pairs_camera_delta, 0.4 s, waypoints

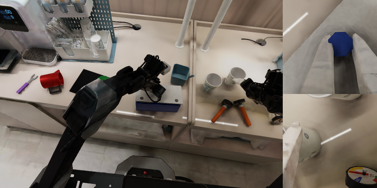R 455 -37 763, -1 -30 96, 72 66 21, 69. L 78 -29 739, 43 9 90, 67 63 -39, 20. Camera 762, 0 -45 -89

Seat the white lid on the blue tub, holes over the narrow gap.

R: position x=+35 y=+11 z=+0 rotation rx=-4.8 ry=-2.4 rz=+17.5 grip=-1 | L: position x=-3 y=+10 z=+10 rotation rx=+5.7 ry=+2.0 rz=-1.5 grip=-20
